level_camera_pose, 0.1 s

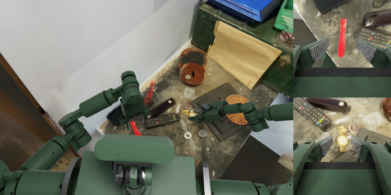R 250 1114 595, -46 82 34, 59 1 80, 53. L -55 1051 506, 4 100 -9, 89 0 45, 73. Camera 1145, 0 85 53, 100 0 0
R563778399454582534559501580053 L486763377504600491589500545073

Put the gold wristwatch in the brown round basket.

R563780399454582533559501581054 L486763377504600491589500545075
